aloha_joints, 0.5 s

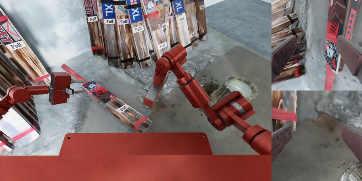R joints 153 -103 -125 -64 21 114 -19, 483 -96 200, 19 -2 -98, 84 -51 18, 75. L joints -101 -56 118 -101 -57 44 109, 586 313 178, 55 -59 -59, -50 33 -80, 59. Torso joints 15. Base. Camera 114 -2 787, 59 0 -81, 0 -100 0
[-1.762, -0.976, 2.055, -1.761, -0.990, 0.762, 1.897, 0.63, 2.675, -1.799, -2.182, -1.109, 0.360, 1.983, -0.336, 0.79, 0.015, 0.000, 0.000, 0.000]

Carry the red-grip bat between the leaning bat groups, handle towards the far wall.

[-1.758, -0.974, 2.055, -1.773, -0.983, 0.765, 1.890, 0.64, 2.675, -1.799, -2.182, -1.109, 0.360, 1.983, -0.336, 0.80, 0.015, 0.000, 0.000, 0.000]
